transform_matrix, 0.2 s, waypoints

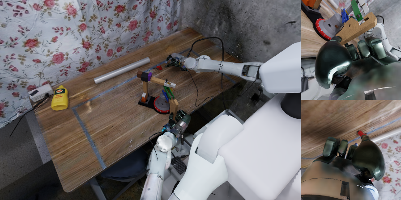R 687 -207 64, 58 55 -60, -67 74 2, 30, tips 42 -137 243, 42 -176 243, 37 -138 147, 59 -137 142, 72 -143 123. L 310 42 107, 93 -29 -24, -30 -95 1, 12, tips -29 159 228, -29 182 227, -9 153 138, 12 156 132, 27 165 118. Camera -57 482 1002, 47 -35 -81, -59 -80 0
right matrix: -0.452 -0.674 0.585 0.687 -0.393 0.739 0.547 -0.207 -0.801 0.018 -0.599 0.064; gripper: 0.030; thumb: 0.042 -0.137 0.243; index: 0.042 -0.176 0.243; middle: 0.037 -0.138 0.147; ring: 0.059 -0.137 0.142; little: 0.072 -0.143 0.123
left matrix: 0.229 -0.298 0.927 0.310 -0.065 -0.955 -0.291 0.042 0.971 0.006 -0.238 0.107; gripper: 0.012; thumb: -0.029 0.159 0.228; index: -0.029 0.182 0.227; middle: -0.009 0.153 0.138; ring: 0.012 0.156 0.132; little: 0.027 0.165 0.118

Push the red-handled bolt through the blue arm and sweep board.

right matrix: -0.459 -0.662 0.593 0.696 -0.385 0.750 0.538 -0.199 -0.801 0.018 -0.599 0.056; gripper: 0.032
left matrix: 0.227 -0.298 0.927 0.310 -0.064 -0.954 -0.291 0.042 0.972 0.007 -0.236 0.107; gripper: 0.000; index: -0.029 0.182 0.226
